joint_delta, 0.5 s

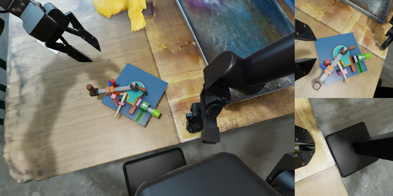R joints 39 -156 -12 -133 -19 -13 26, 210 -169 17, -26 12 -96, 38 92 1, 13. L joints 70 139 80 -67 38 -35 -89, 498 133 274, -13 -45 -88, -50 80 -33, 37. Camera 170 38 709, 31 -8 -95, -25 -97 0

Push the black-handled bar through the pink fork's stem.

R458507504492486473521487 L500500500500500500500501
